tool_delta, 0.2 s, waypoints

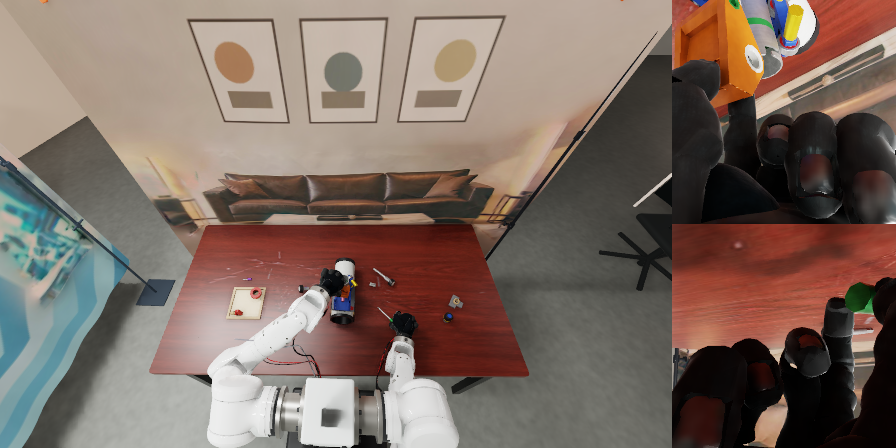R 234 1249 459, -44 80 41, -69 0 -72, 12, tips -47 -143 166, -21 -159 156, -30 -151 102, -14 -149 95, -2 -130 70. L 3 1015 504, 41 91 10, 15 -18 97, 14, tips -18 142 198, -6 156 185, -1 133 118, 2 131 100, 14 126 83. Camera 1282, -1 77 63, 100 2 0

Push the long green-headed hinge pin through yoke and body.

R476507480491499488491t500500500i499499501l500500500 L501500500500500500494t500500500i500500500r500500500l500500500
